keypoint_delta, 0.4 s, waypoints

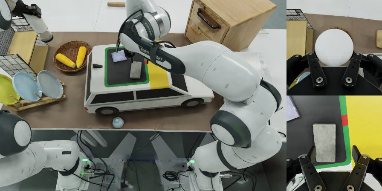R -27 675 556, -1 100 -1, 100 0 -7, 71. L -526 531 714, -4 82 58, 100 0 7, 62. Camera 979, -1 88 48, 100 2 0

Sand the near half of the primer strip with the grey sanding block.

R478511492498500505506499502 L515499482462501495542500503
